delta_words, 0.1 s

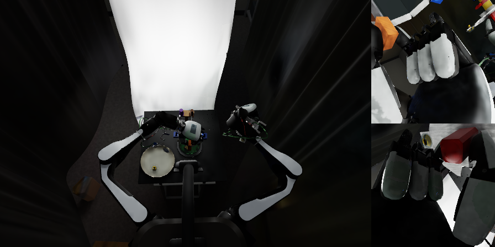R 349 943 592, 4 100 -4, -44 -2 -90, 26, tips 39 97 69, 43 48 76, 23 76 1, 39 72 -12, 53 71 -25. L 35 998 517, -1 87 -50, 100 -3 -7, 12, tips 33 -92 74, 36 -57 80, 15 -76 10, 30 -76 -4, 44 -76 -15. Camera 1157, 1 84 54, 100 -1 0

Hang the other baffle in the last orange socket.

R right 0 close 26t501500500i500500500m500500500r500500500 L open 21t500496501i500503501m500500500r500500500
